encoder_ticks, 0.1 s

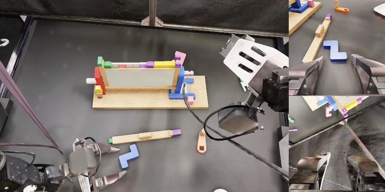R joints 10 -22 30 -55 79 -53, 137 -182 301, 76 25 -60, 9 88 47, 27. L joints -27 27 46 116 47 -162, -47 46 14, 36 -79 -50, -91 -41 -1, 57. Camera -168 -42 699, 42 5 -90, 11 -99 -1
2159,1800,2385,1426,2943,1448,27,1735,2353,2570,3370,2579,208,57

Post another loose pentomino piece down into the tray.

2159,1800,2385,1426,2943,1448,27,1739,2357,2560,3375,2576,206,57
